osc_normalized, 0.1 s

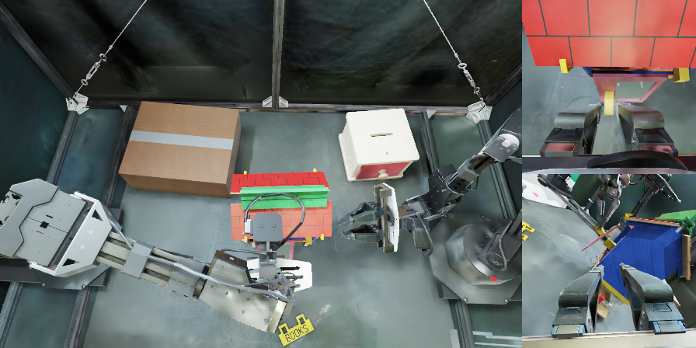R 33 -154 122, -30 95 4, 71 19 68, 19. L -47 12 130, 45 5 -89, 8 -100 -2, 12. Camera -154 8 792, 42 3 -91, 3 -100 -1

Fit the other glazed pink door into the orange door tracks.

[0.000, 0.000, 0.000, 0.000, 0.000, 0.000, 0.40, 0.002, 0.000, 0.002, 0.000, 0.000, 0.000, 1.00]
